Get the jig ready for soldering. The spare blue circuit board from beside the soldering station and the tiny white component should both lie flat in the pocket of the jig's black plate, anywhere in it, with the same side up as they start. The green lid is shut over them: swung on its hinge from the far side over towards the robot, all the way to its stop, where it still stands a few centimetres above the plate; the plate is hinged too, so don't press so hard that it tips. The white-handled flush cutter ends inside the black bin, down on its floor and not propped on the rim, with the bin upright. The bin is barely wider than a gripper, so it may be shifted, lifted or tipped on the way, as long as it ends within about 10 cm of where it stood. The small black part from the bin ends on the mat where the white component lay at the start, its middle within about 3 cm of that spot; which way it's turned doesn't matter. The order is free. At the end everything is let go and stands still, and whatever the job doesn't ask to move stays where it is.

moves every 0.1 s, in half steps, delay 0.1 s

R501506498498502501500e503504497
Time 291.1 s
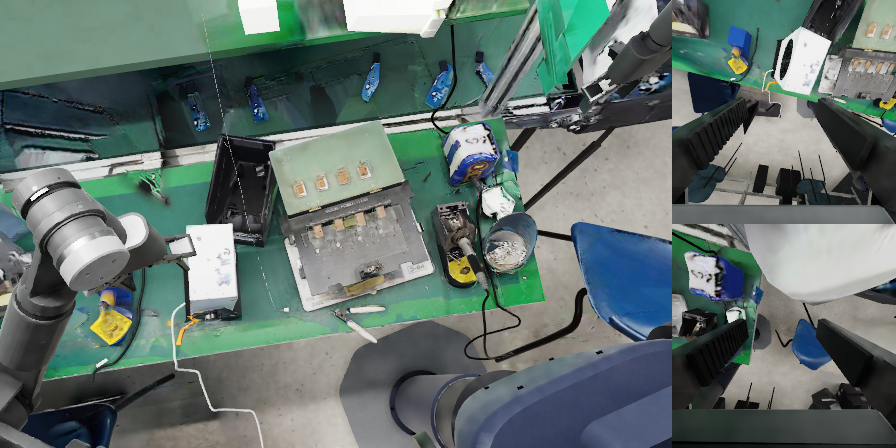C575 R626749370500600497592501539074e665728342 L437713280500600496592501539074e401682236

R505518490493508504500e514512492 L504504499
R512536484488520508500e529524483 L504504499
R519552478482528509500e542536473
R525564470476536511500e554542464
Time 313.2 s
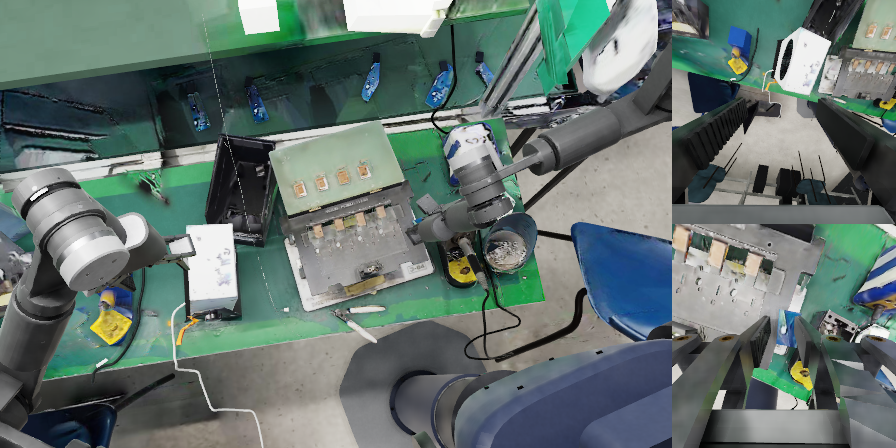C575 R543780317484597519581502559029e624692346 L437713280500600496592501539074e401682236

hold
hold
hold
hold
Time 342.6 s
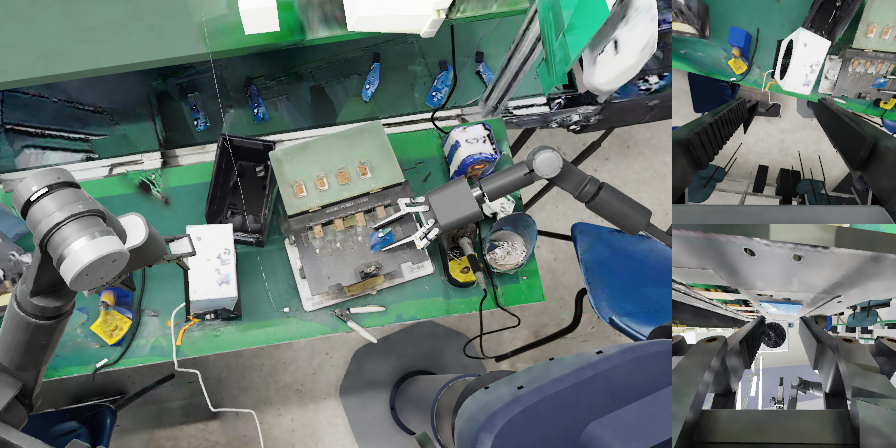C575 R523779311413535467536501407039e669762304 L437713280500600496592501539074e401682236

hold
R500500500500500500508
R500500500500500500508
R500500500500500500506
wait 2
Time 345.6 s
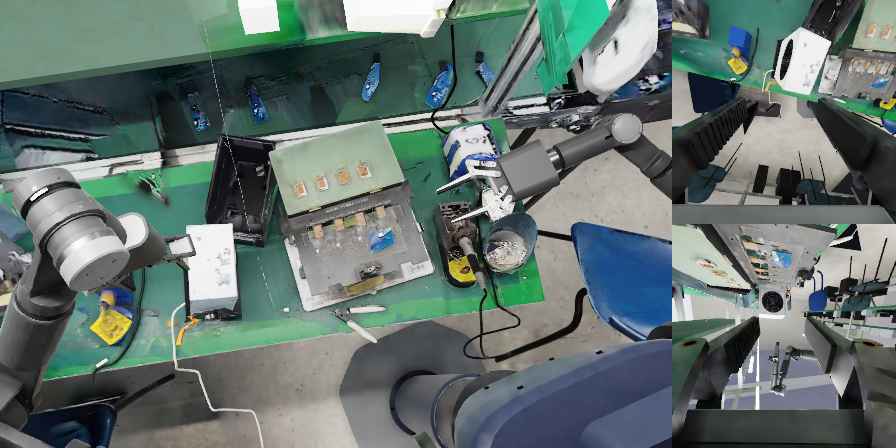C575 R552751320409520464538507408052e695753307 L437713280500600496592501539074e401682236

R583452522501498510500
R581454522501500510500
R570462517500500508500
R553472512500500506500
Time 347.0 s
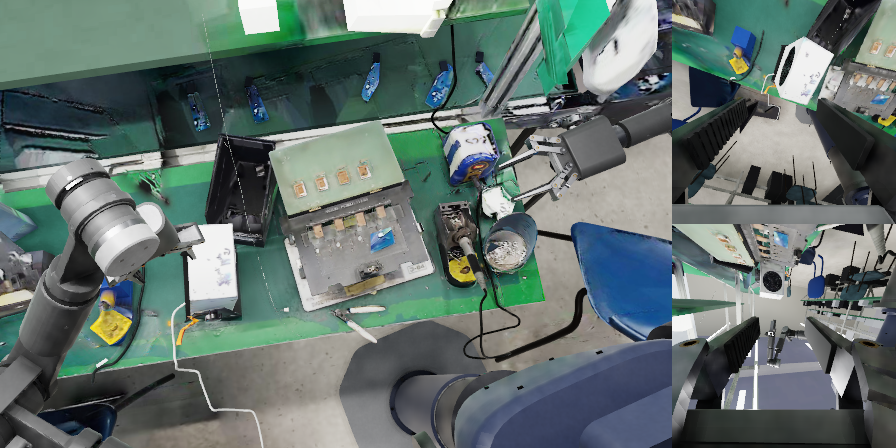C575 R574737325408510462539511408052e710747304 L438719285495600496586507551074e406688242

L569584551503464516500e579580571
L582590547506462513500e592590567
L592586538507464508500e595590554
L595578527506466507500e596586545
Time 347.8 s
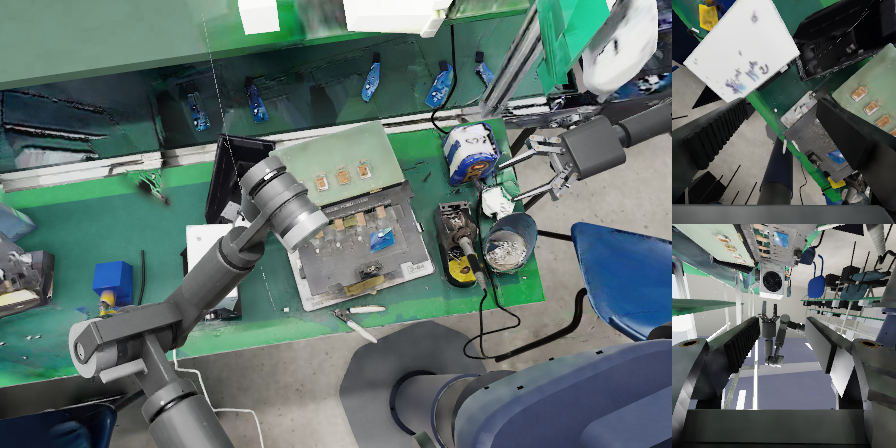C575 R574737325408510462539511408052e710747304 L466747300483598499547509588074e437716261

L506502498
hold
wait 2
L504518499499492498500e507516494
L514562490498472492500e520560475
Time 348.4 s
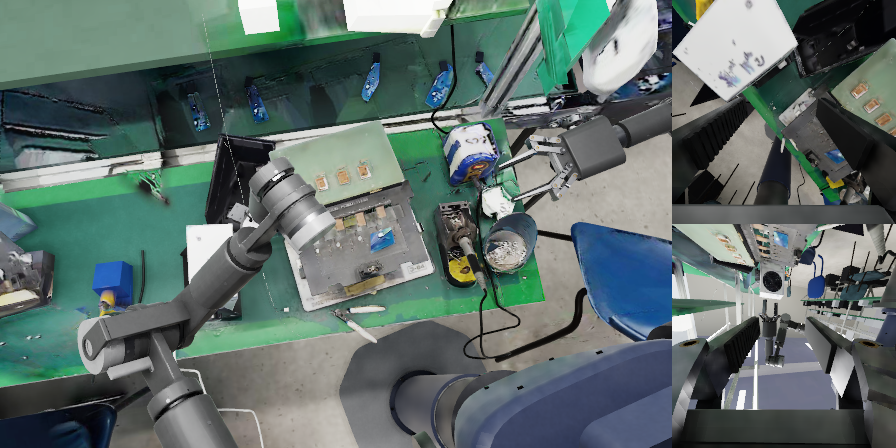C575 R574737325408510462539511408052e710747304 L467749300483598498545509589074e440720260

L524614474496452487500e536604450
L528648454492440486500e549630425
L525658435487436489500e558630412
L523638429483446492500e555606415
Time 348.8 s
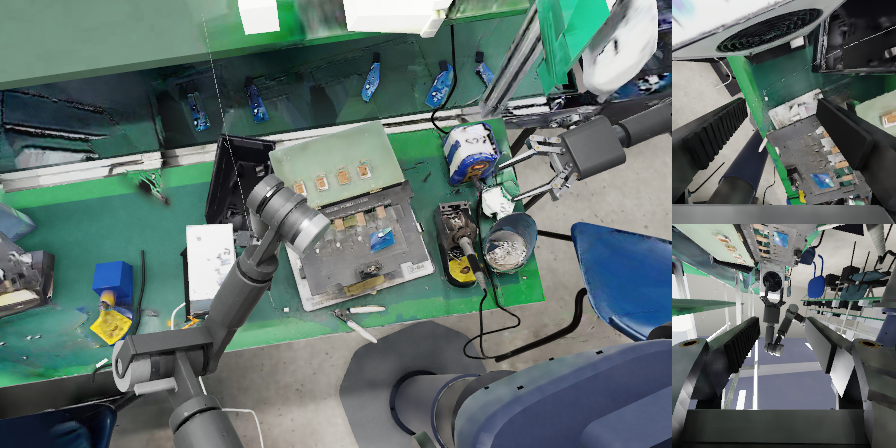C575 R574737325408510462539511408052e710747304 L471772295492599492509509599074e446738251

L516588447488464495500e537566441
L509538472495486497500e517528472
L504510493
hold
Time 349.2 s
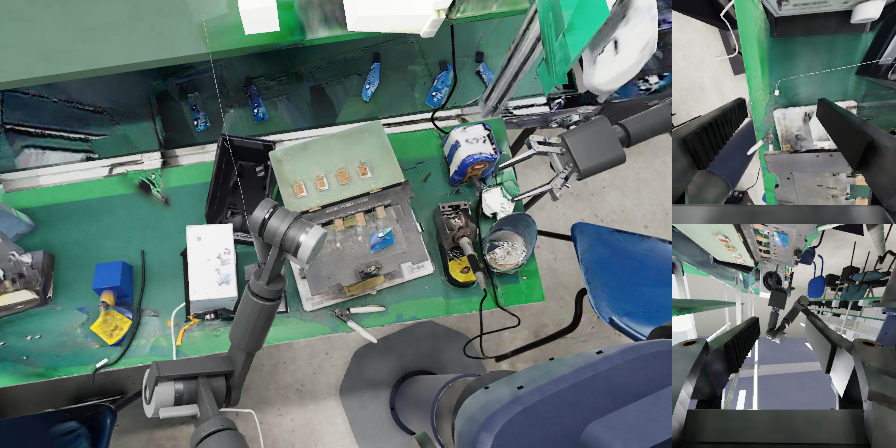C575 R574737325408510462539511408052e710747304 L473788286498599484487516598074e453752239

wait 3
L500526492503494503500e496514478
L501582475512484507500e488544424
L503618453519482509500e486564379
L504596449512488507500e488550393
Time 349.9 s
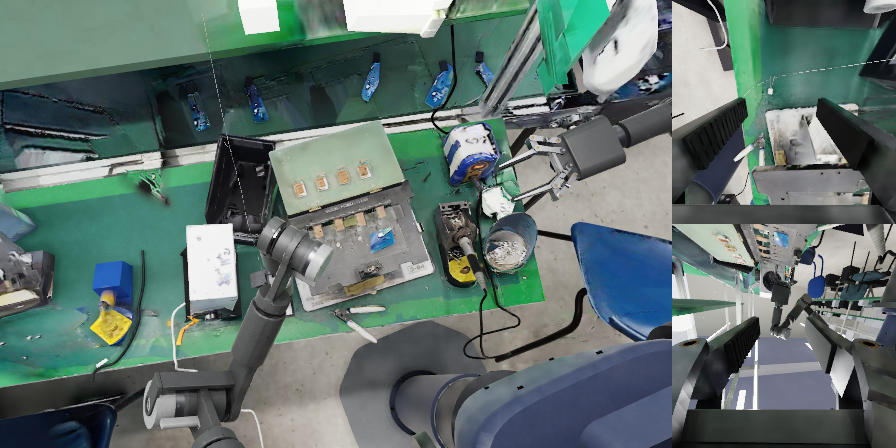C575 R574737325408510462539511408052e710747304 L475797285496600492480507598074e452756233

L502546464503496503500e493522448
L498510486
L497502497
hold
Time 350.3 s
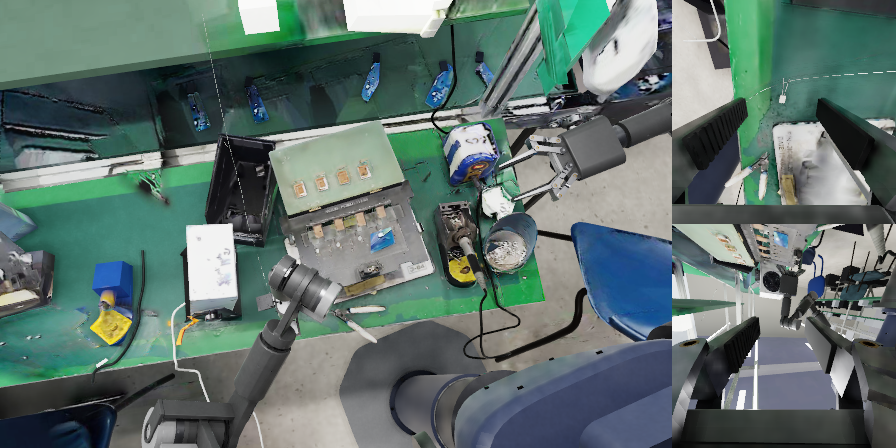C575 R574737325408510462539511408052e710747304 L475807279494600496477503597074e451761221

hold
L498500499500498500495
L498502499500498500495
L496504501500500500492
L498504499500500500492
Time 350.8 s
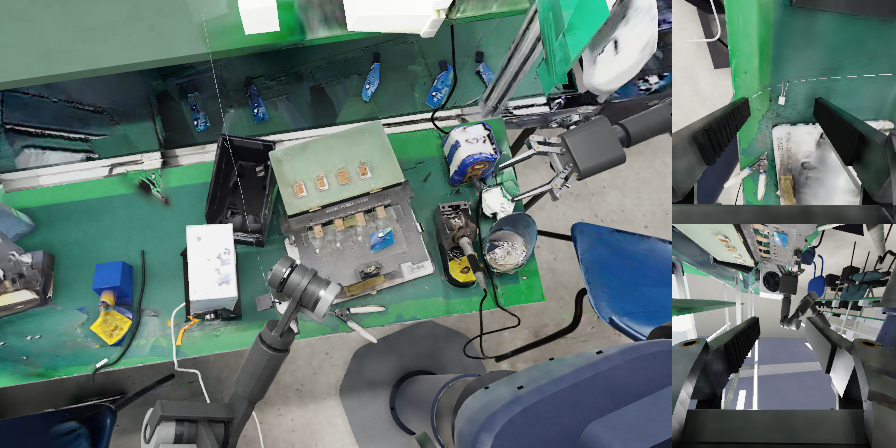C575 R574737325408510462539511408052e710747304 L475807279494600496476502597069e451761220

L498504499500500500492e517508495
L498504499498500501492e521510494
L503504497499498498492
L502504499499498498492
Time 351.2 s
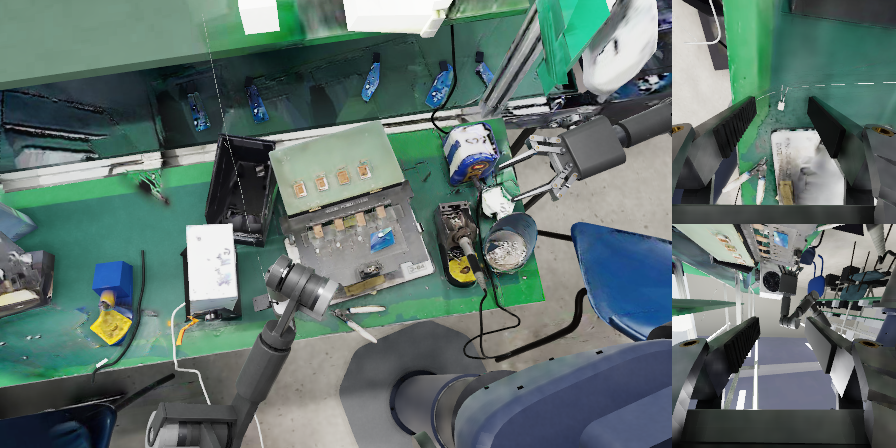C575 R574737325408510462539511408052e710747304 L473808279493600495475503597057e453762220

L498504499500500500492
L498502501500500500492
L500504500500500500492e515506496
L500504500500500500492e519508494
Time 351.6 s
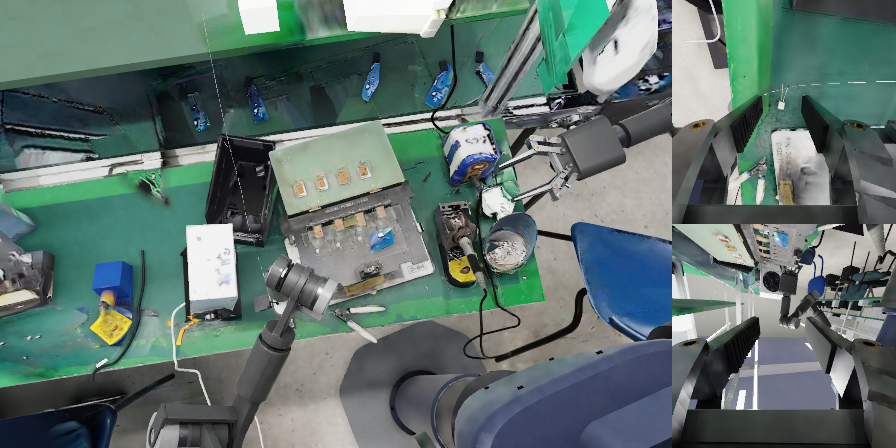C575 R574737325408510462539511408052e710747304 L473808279493600496475503597044e453763219

L506506498499498498492
L504504499499500498492
L501504498500500500492
L500504500500500500492
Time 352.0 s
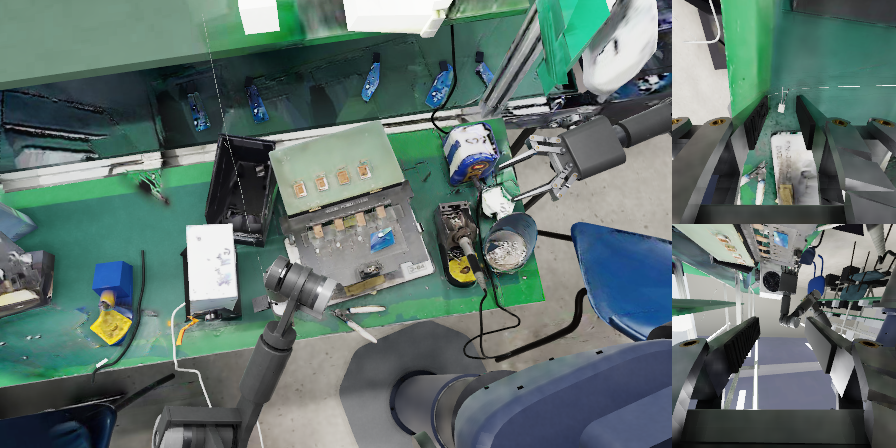C575 R574737325408510462539511408052e710747304 L473809279493600495475503597032e455764218

L500504500500500500493
L500504500
L502506499
L501506498
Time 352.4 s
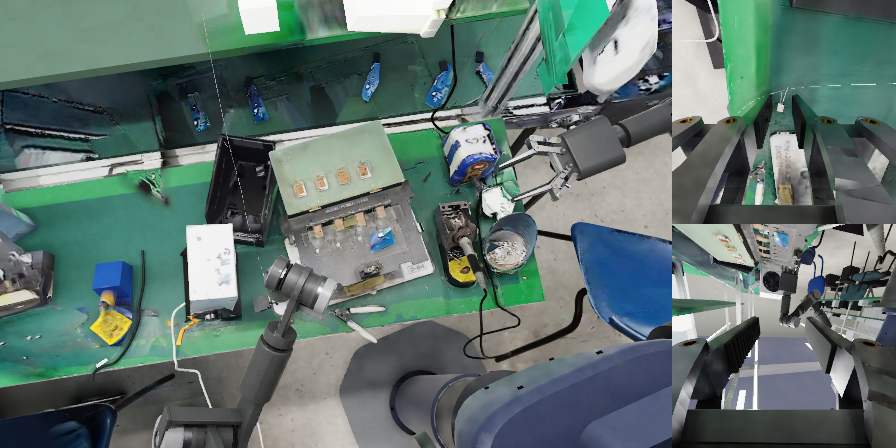C575 R574737325408510462539511408052e710747304 L473810279494600496475503597023e455764218

L499504498
L500504500
L500504500e510504497
L500500500
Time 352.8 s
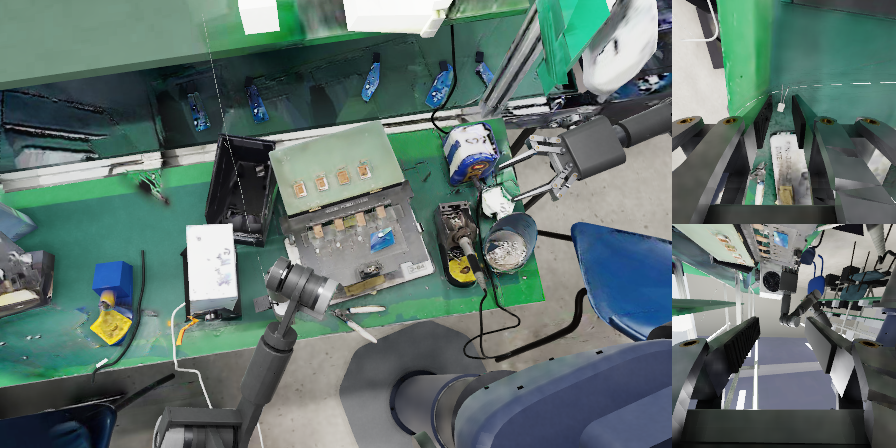C575 R574737325408510462539511408052e710747304 L474810279494600496476503597023e455764218

L500500500
L502504493
L501498496
hold
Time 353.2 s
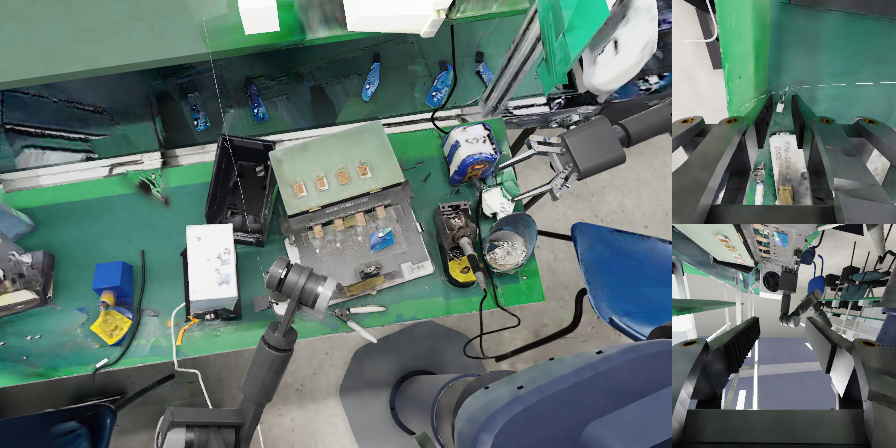C575 R574737325408510462539511408052e710747304 L473810279494600496476503597022e456764218

hold
hold
L502500499500502500495
L500500500500502500495
L500500500502500499492
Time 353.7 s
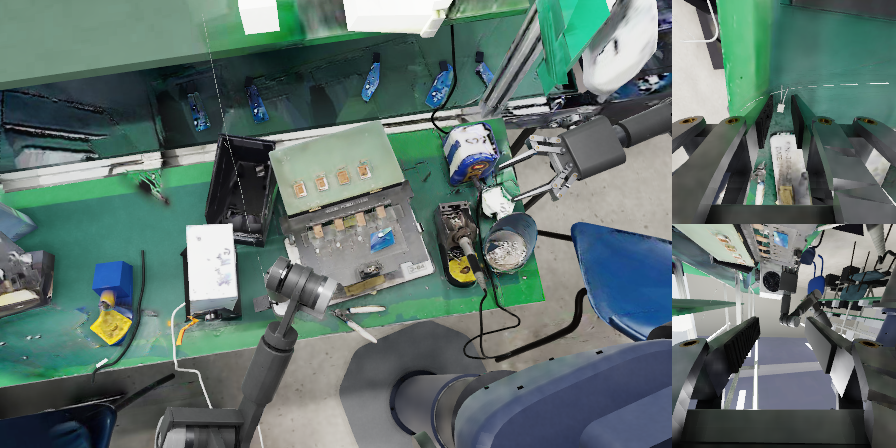C575 R574737325408510462539511408052e710747304 L473810279494600496476503597019e456764218

L500498500502500499492
L500500500500500500493
L500500500500500500495
L500500500500500500495
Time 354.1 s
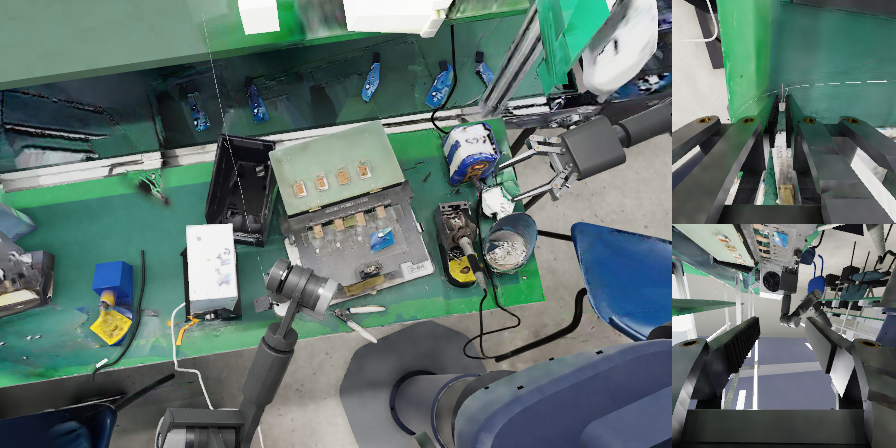C575 R574737325408510462539511408052e710747304 L474810279494600496476502597007e456764217

L501500502500500500495
L500500500500500500495
L500486500500500500506
L500474500
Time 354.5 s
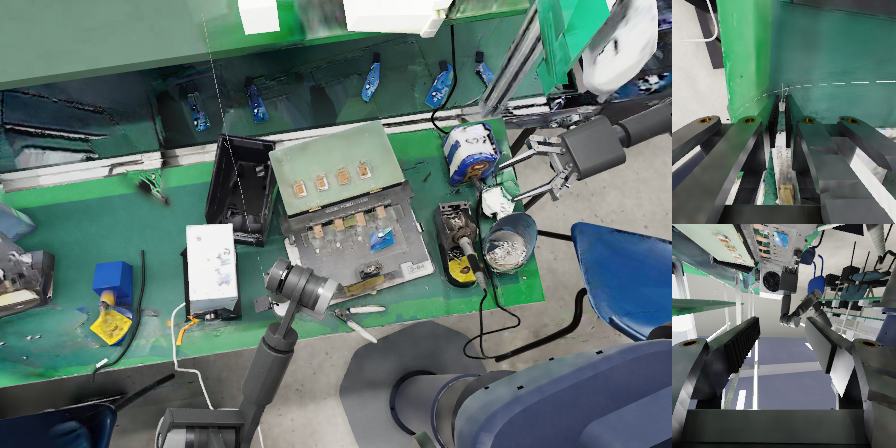C575 R574737325408510462539511408052e710747304 L473810279494600496476503597007e456764218

L500456515500512500500
L501446527500522500500
L502438537501528498500
L502436541501534498500
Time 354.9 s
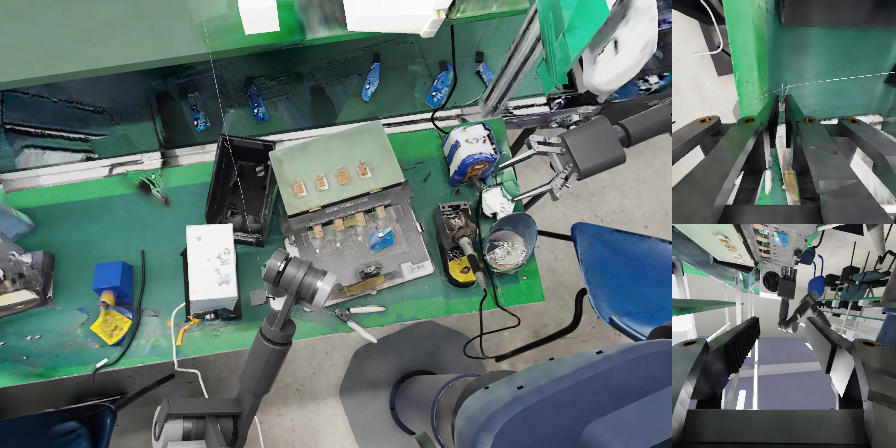C575 R574737325408510462539511408052e710747304 L473801281493600495487504599007e455761224

L504436543502534499500e505470561
L505434540502536499500e510468562
L516434539501536498500
L513434538499534498500
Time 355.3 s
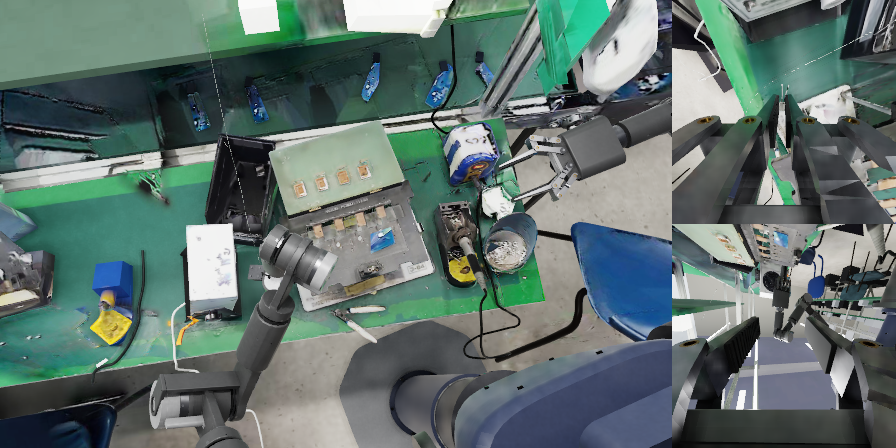C575 R574737325408510462539511408052e710747304 L474788288494600497514504599007e455755236

L511446532499528498500
L510454526502522499500
L506474515502512499500
L504492507
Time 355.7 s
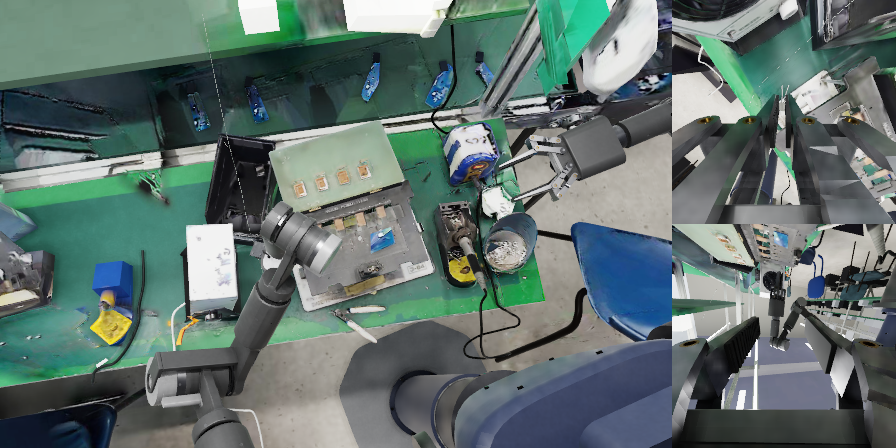C575 R574737325408510462539511408052e710747304 L476778294494600498532504595007e455748245

hold
hold
L516502506498508501500e512498507
L556506519498526501500e537498520
L599510532499544498500e567496531
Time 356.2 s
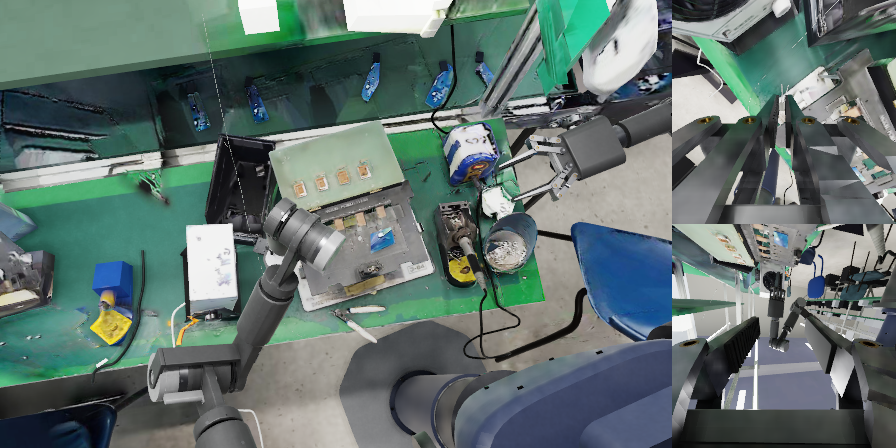C575 R574737325408510462539511408052e710747304 L479777295494600497538505592007e457747247

L623508535499552498500e583494534
L619506528500548500500e580490531
L580502516501532502500e554492520
L535500506501514502500e526496509
